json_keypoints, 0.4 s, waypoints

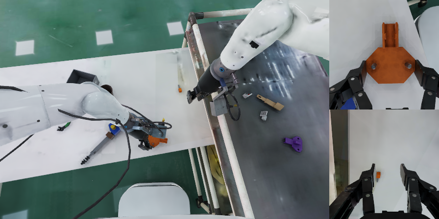R 391 -163 182, 2 10 -99, -31 95 9, 41. L 248 10 29, -11 -35 -93, -98 17 5, 76. Camera 138 0 809, 32 -6 -95, -2 -100 5
{"right": {"points": [388.6, -175.4, 301.2, 400.8, -192.4, 179.2, 381.8, -134.6, 184.5]}, "left": {"points": [261.1, 52.2, 140.8, 201.1, 17.9, 31.7, 295.4, 1.9, 26.9]}}

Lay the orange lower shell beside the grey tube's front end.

{"right": {"points": [388.9, -175.6, 301.1, 401.1, -192.8, 179.0, 381.9, -134.4, 184.5]}, "left": {"points": [253.4, 213.1, 192.4, 218.3, 159.9, 87.1, 272.8, 166.0, 80.3]}}
